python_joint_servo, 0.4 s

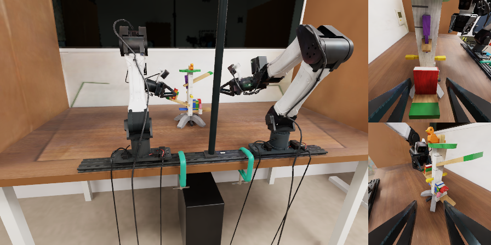R joints 2 60 25 7 -55 -24, 270 -102 203, 47 84 -25, 87 -49 1, 50. L joints 4 115 81 -60 71 92, 369 115 170, 5 -94 -32, -100 -6 5, 66. Camera -597 174 378, 93 -11 -36, -12 -99 0
right.servo_j([0.041, 1.040, 0.438, 0.127, -0.966, -0.424])
right.gripper.move(0.050)
left.servo_j([0.062, 2.001, 1.410, -1.052, 1.235, 1.598])
left.gripper.move(0.066)

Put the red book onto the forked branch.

left.servo_j([0.204, 2.041, 1.566, -1.402, 1.203, 1.896])
